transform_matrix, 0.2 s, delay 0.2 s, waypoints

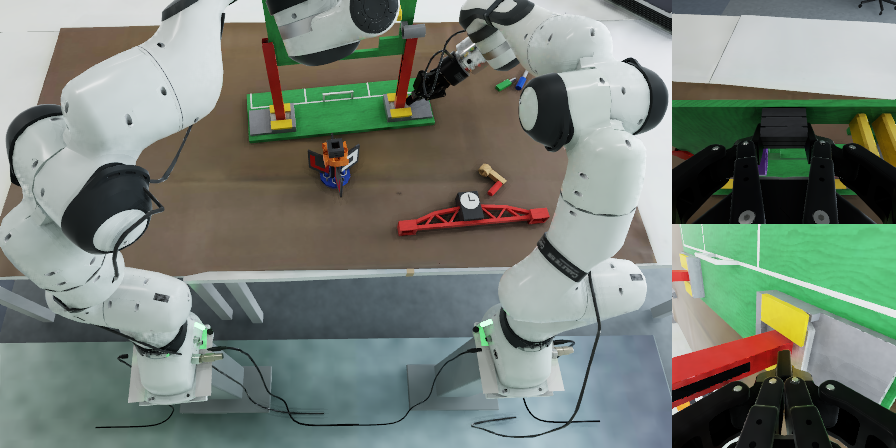R 595 -191 51, -19 74 -64, 17 -62 -77, 0. L 554 -13 403, 76 8 -64, 10 -99 -1, 41. Camera -249 16 1089, 42 0 -91, -2 -100 -1
right matrix: 0.968 0.167 -0.187 0.595 0.251 -0.621 0.743 -0.191 0.008 -0.766 -0.643 0.051; gripper: 0.000
left matrix: 0.637 0.103 0.764 0.554 0.061 -0.995 0.083 -0.013 0.769 -0.007 -0.639 0.403; gripper: 0.041

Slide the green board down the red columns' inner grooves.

right matrix: 0.969 0.153 -0.196 0.590 0.248 -0.621 0.743 -0.177 -0.008 -0.769 -0.640 0.053
left matrix: 0.639 0.107 0.762 0.554 0.068 -0.994 0.082 -0.013 0.766 -0.001 -0.643 0.395; gripper: 0.001
